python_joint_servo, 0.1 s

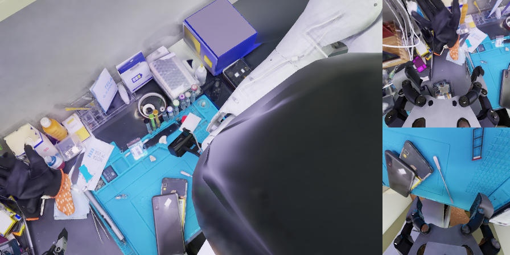R joints -158 65 135 -123 76 40 1, 231 -56 44, -3 21 -98, 18 -96 -21, 120. L joints 110 -79 -123 -133 52 -30 -60, 353 356 157, 78 -19 -59, -26 -97 -3, 120. Camera 159 64 906, 24 -19 -95, -63 -78 0
right.servo_j([-2.757, 1.142, 2.350, -2.155, 1.328, 0.700, 0.024])
right.gripper.move(0.120)
left.servo_j([1.918, -1.385, -2.145, -2.324, 0.913, -0.520, -1.055])
left.gripper.move(0.120)

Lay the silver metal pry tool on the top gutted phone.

right.servo_j([-2.736, 1.310, 2.327, -2.194, 1.351, 0.764, -0.131])
